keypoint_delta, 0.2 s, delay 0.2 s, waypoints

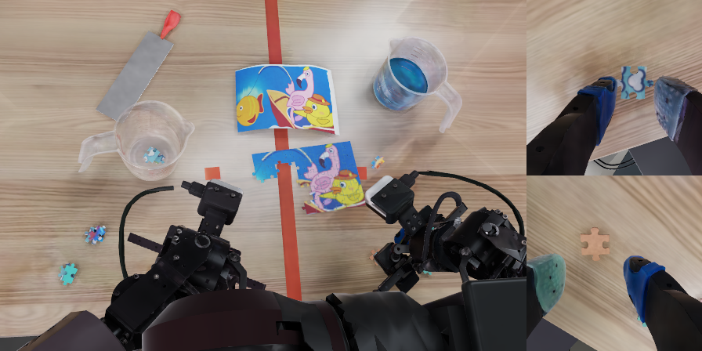R 312 811 181, -15 97 17, 73 -1 69, 33. L 53 809 155, 7 98 19, 94 -1 -33, 22. Camera 853, 16 93 32, 99 -17 0

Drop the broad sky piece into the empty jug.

R501520498503501500496502494 L527501544502501494517500504
